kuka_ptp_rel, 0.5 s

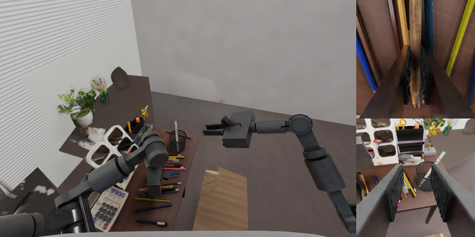R joints 141 -66 -113 -88 77 73 -32, 563 -130 245, 40 79 -46, 89 -45 0, 28. L joints -118 -104 151 -89 -20 113 20, 427 83 28, 0 0 -100, -100 -2 0, 8. Torso joints 177. Base. Camera 57 0 746, 76 -1 -65, -1 -100 0

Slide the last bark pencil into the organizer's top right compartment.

R: PTP_REL {A1 0.60, A2 -6.43, A3 -2.83, A4 -6.36, A5 -8.80, A6 0.52, A7 10.76}
L: PTP_REL {A1 -7.76, A2 5.96, A3 -15.51, A4 -11.47, A5 -19.00, A6 5.54, A7 16.25}
L: GRIP(0.6)
SET_base({forward 0.0, left -0.1, turn_left -0.05})
